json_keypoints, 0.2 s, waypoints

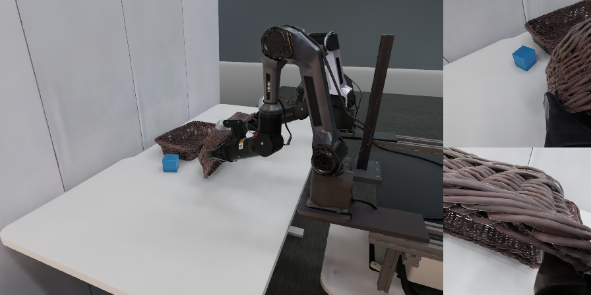R 333 -66 120, 93 14 -33, 23 -95 24, 13. L 340 213 114, 85 -30 -43, -41 -89 -20, 16. Camera -13 976 505, 36 -84 -40, -92 -39 -1
{"right": {"points": [221.4, -83.0, 159.2, 329.7, -50.3, 115.8, 337.2, -81.9, 123.7]}, "left": {"points": [237.4, 249.4, 164.7, 332.4, 197.4, 109.9, 347.3, 229.6, 117.3]}}

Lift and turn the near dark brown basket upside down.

{"right": {"points": [218.4, -79.0, 156.9, 324.9, -45.3, 110.6, 332.4, -73.4, 116.8]}, "left": {"points": [237.9, 251.0, 162.0, 336.4, 208.4, 107.4, 344.3, 226.4, 111.4]}}
